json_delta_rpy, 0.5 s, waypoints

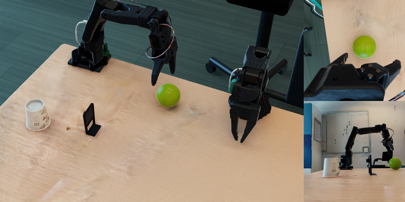R 42 263 81, 2 22 -97, 99 -14 -1, 84. Camera 997 596 933, -68 -27 -68, -37 93 0

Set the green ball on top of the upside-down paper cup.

{"arm": {"position": {"x": 0.1, "y": 14.6, "z": -52.4}, "rotation": {"roll": 0.3, "pitch": 0.0, "yaw": 0.1}, "grip": 0.74}}
